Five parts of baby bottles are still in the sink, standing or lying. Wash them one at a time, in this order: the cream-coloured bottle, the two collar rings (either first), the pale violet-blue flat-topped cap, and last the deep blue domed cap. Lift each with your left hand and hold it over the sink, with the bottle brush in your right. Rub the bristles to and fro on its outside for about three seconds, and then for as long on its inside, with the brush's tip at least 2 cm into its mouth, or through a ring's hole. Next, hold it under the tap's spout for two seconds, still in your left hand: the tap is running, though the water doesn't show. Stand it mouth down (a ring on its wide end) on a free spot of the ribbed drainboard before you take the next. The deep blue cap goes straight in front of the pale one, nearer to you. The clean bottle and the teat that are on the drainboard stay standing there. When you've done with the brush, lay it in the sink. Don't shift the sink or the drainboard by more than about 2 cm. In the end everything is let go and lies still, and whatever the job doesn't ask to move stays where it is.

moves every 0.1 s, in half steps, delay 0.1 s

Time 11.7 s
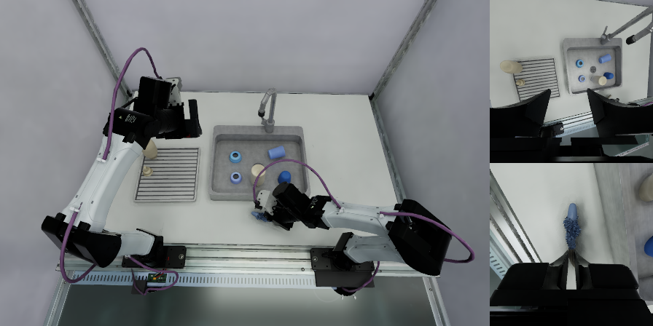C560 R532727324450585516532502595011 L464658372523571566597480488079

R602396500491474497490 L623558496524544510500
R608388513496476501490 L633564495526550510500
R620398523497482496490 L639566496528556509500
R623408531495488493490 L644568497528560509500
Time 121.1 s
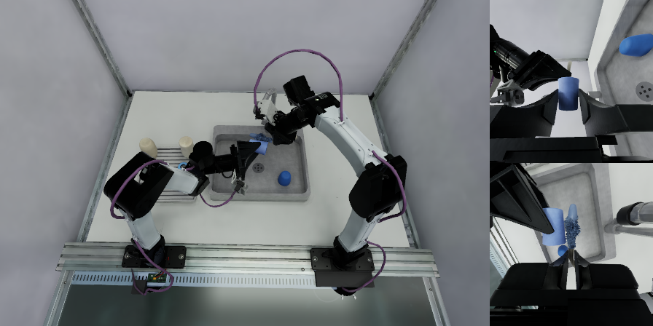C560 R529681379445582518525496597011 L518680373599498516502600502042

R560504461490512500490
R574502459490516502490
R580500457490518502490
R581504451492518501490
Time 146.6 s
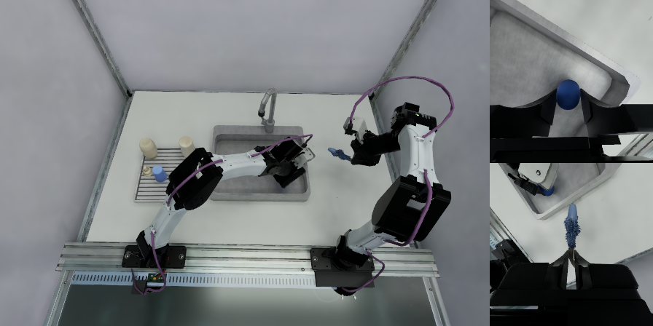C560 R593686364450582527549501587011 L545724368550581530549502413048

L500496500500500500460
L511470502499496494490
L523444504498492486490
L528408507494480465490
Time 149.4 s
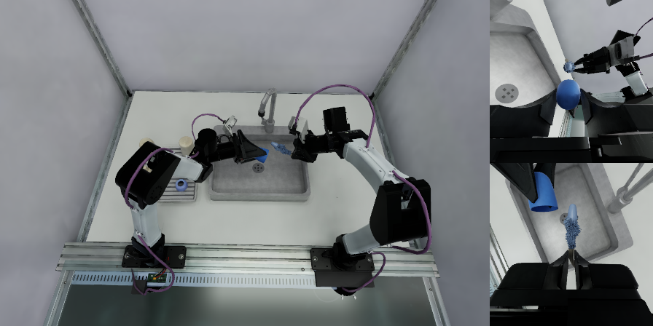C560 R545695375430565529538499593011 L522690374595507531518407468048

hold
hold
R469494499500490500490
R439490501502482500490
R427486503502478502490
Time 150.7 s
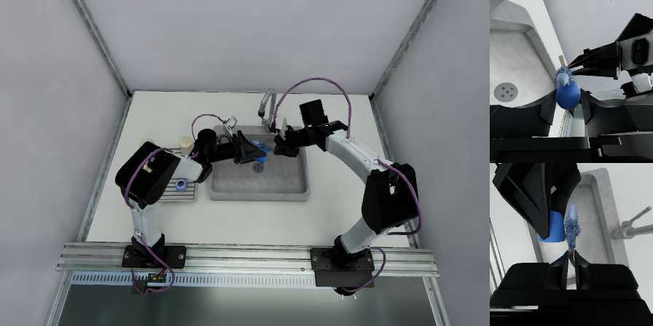C560 R532694377427565522525496597011 L522691373595508530517407468048

R534498474494506503490 L501498506
R488486490499494504490 L500498502
R460482501501488504490 L502496500
R454480504501486504490
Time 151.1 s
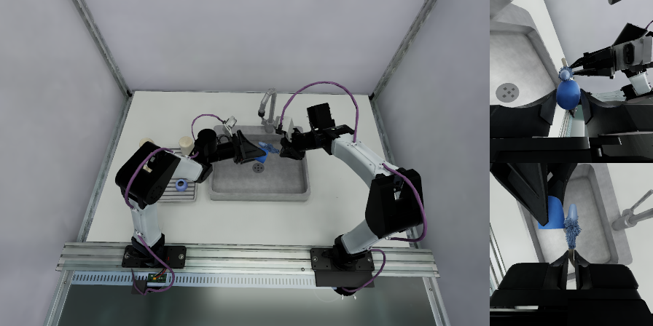C560 R535694377428565524528497596011 L522691374595508531518407468048

R452480506501486504490
R490490492497496505490
R525498479494504503490
R543504470492508503490
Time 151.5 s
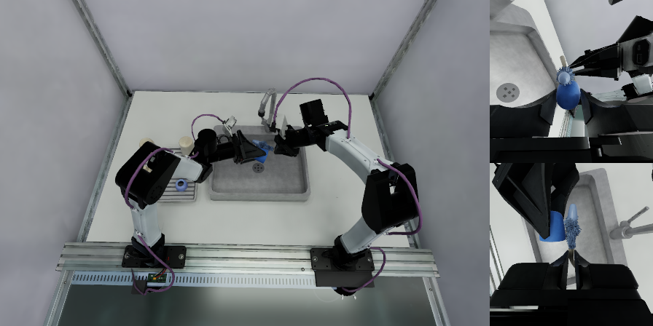C560 R530693378427565522525495597011 L521691374595508531518407468048

R552506462492510503490
R526496473494504503490 L502496500
R492484487499496504490 L502496500
R462478501501488506490 L502496500
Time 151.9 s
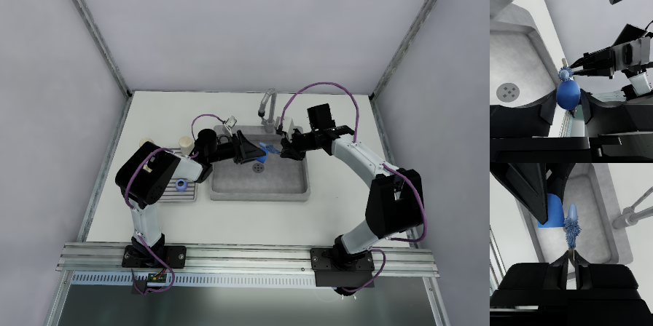C560 R536695376429566524529497596011 L521691374595508531518407468048

R445474508501484506490 L502496500
R458478505501488506490 L502496500
R483488495497494505490
R525498479494504503490
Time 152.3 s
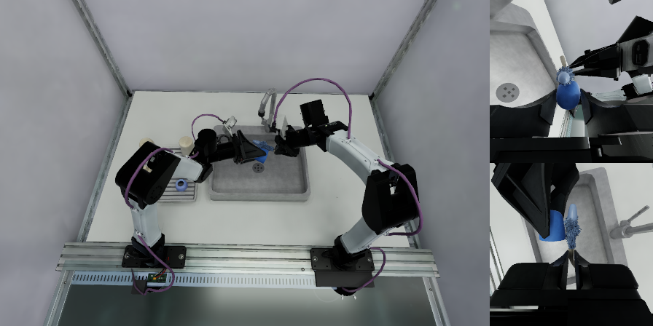C560 R530693378427565522524495597011 L522691373595508531518407468048

R549504469492510503490
R545504468492508503490
R533498470492506503490
R488484488497494505490
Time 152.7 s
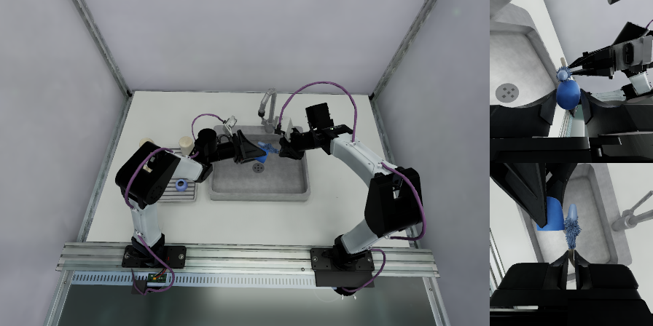C560 R536695377429566524529496596011 L522690374595507531518407468048

R457480497499486506490
R451478500499484506490
R452478502501486506490
R490490488497494505490
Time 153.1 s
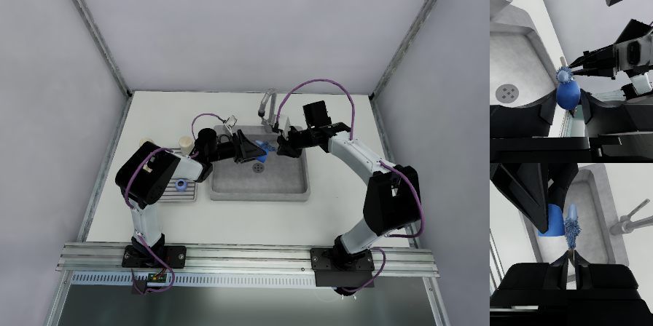C560 R532694378428565523526495596011 L522690374595507531518407468048

R524498477494502503490
R539502469492508503490
R550506461491510504490
R562506459491514504490
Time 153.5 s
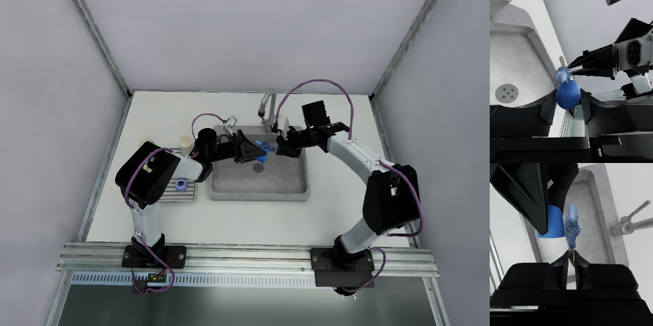C560 R533694378428566523527495596011 L522690374595507530518407468048

R568504462492516503490
R569508455491518504490
R566510448493516505490
R538510437493508505490 L499502496
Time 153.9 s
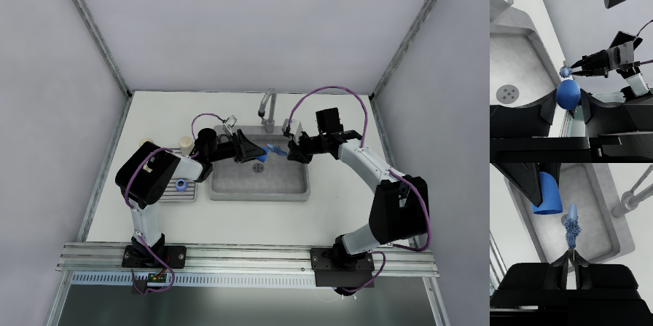C560 R543697374431567529536497593011 L522690374595507532518407467048

R513512427493500505490 L499502496
R489506435495492505490 L499502496
R476504445495488505490 L499502496
R468496467495486505490 L499502496
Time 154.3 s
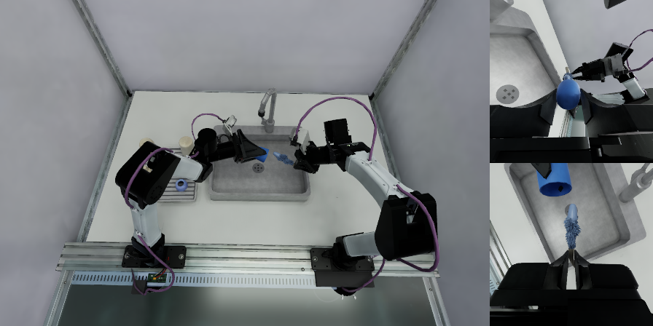C560 R547699366432567530539499592011 L522690374595507532518407467048

R466492482495486505490
R478492488495490505490
R484492493495492505490
R491488494497494505490
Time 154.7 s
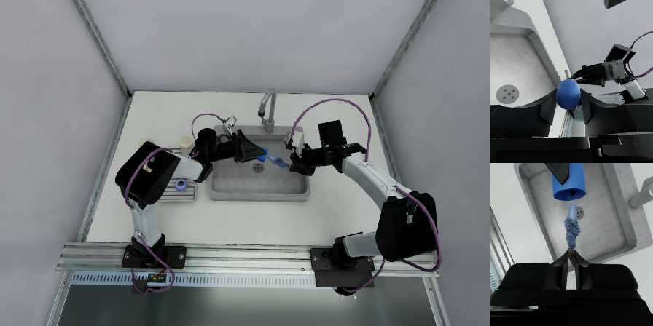C560 R544700364431568525534500594011 L522690374595507532518407467048

R491486494499496506490
R491486494499496506490
R491486494499496506490
R493486493499496506490
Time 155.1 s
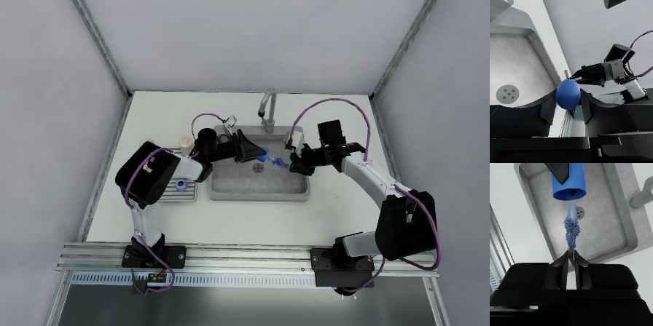C560 R543699364430567525534500594011 L522690374595507532518407467048

R493488495
R495490497
R498494498
R500496498
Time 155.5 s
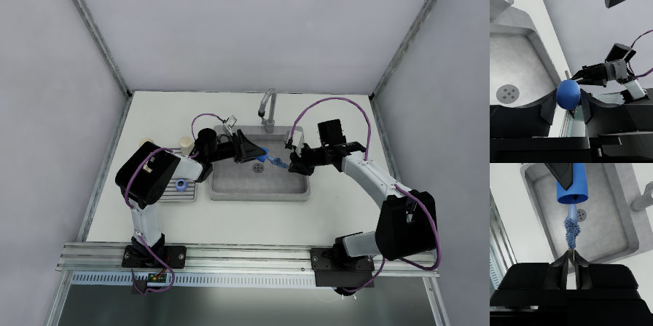C560 R542698363429566523532502595011 L522690374595507532518407468048

hold
hold
hold
hold
hold
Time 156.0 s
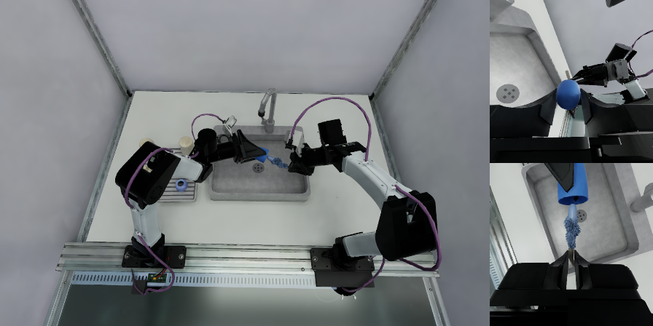C560 R542698363428566523532502595011 L522690374595507532518407468048

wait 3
R498500502
R495500505500498498490
R484496511500494498490
R473492517502492500490
R465494522502490500490
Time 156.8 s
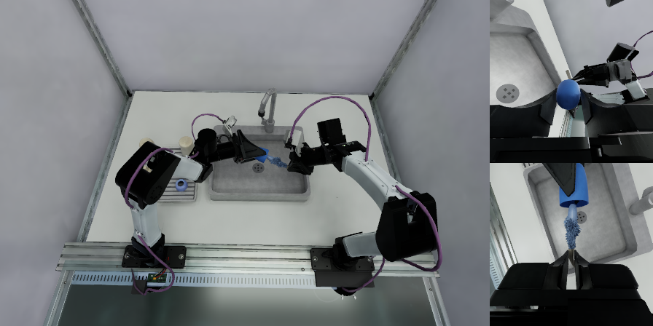C560 R540695364427565523530500595011 L522690374595507531518407468048

R465502522500490498490
R463508509498488498490
R462510494498488498490
R465508496498488498490
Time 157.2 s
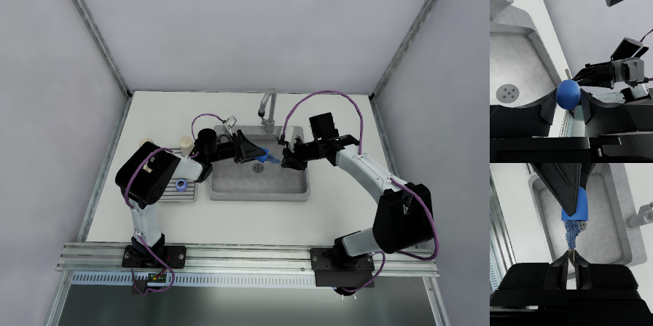C560 R534695365426565518524500597011 L522690374595507531518407468048

R467506506500490498490
R479506508498494498490 L499500506
R492510503 L499498508
R511516492496502499490 L499500508
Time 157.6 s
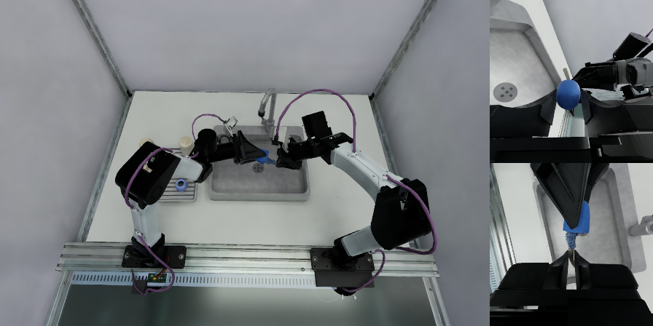C560 R531694366426565516521499598011 L522690373595507529517407467048

R522518486496504499490 L499500508
R522518486496504499490 L499500508
R518518485 L499500508
R501512494496498499490 L499500506
R486510500496494501490 L499500506
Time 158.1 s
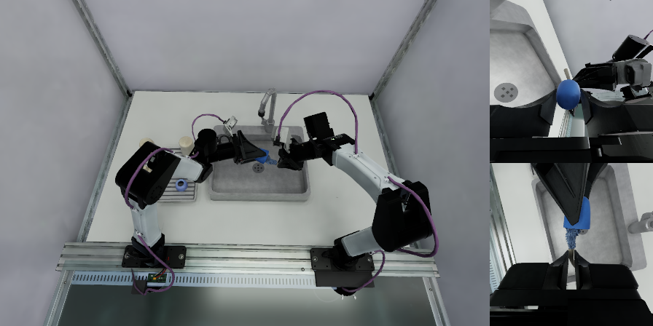C560 R533694365426565518522499597011 L522690373595507529517407468048

R482508501496494501490 L499498506
R483508505498494500490 L499500506
R493510497496496501490 L500498502
R506514489496500501490
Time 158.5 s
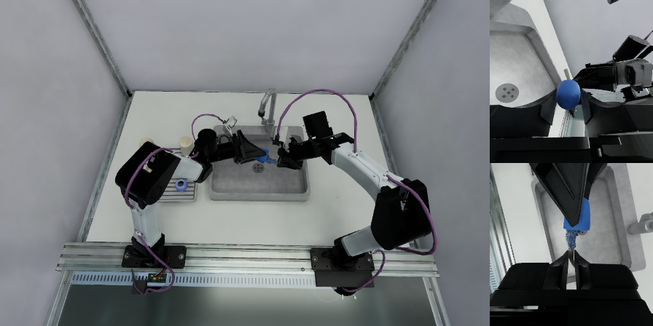C560 R532694366426565517522499598011 L522691373595508531518407468048

R514516485
R521518482496504499490
R509516484496500499490
R500514488
R485510495494494501490
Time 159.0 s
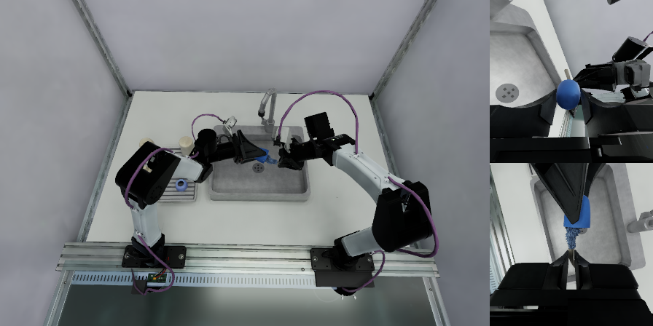C560 R533695366427565519523498597011 L522691374595508531518407468048

R478508502496492501490
R482508499496494501490
R489510496496496501490
R506514487494500501490
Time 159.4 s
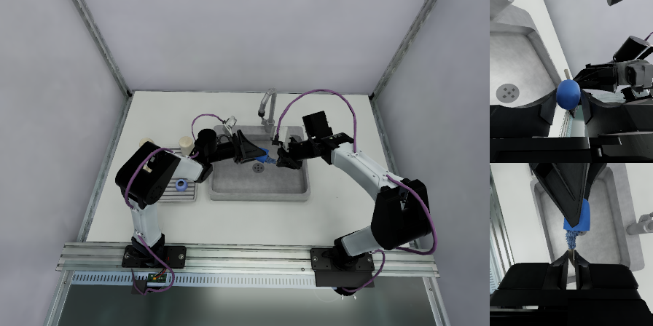C560 R532694366427565518522498598011 L522691374595508531518407468048

R517518481494502499490
R517518481494502499490
R515518479494502499490
R500512488494498501490
R487510494494494501490
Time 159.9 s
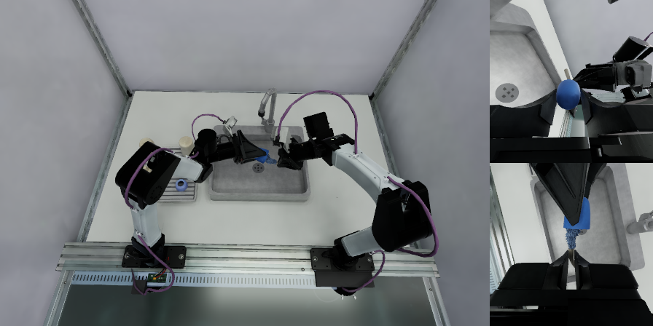C560 R532694366427565519522498597011 L522690373595508531518407468048

R483510497494494501490
R482508501494494501490
R493510495494496501490
R506514489494500501490
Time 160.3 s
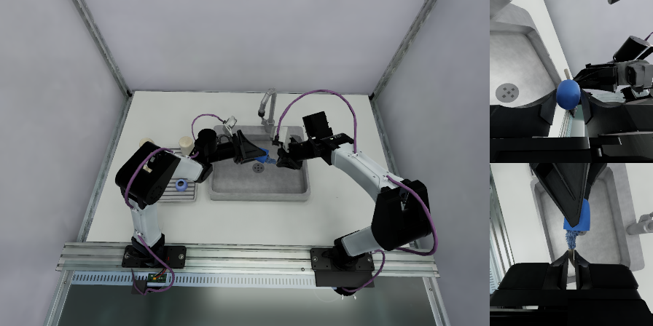C560 R532694366426565518522498598011 L522691374595508531518407468048

R517516483494502499490
R523520480492504499490
R515512495494504501490
R509506515
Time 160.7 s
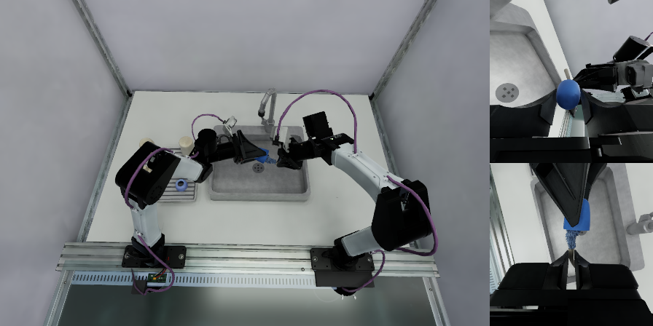C560 R533694366427565518522498597011 L522691373595508531518407468048

R505506515
R503506516
R506510509
R507512507
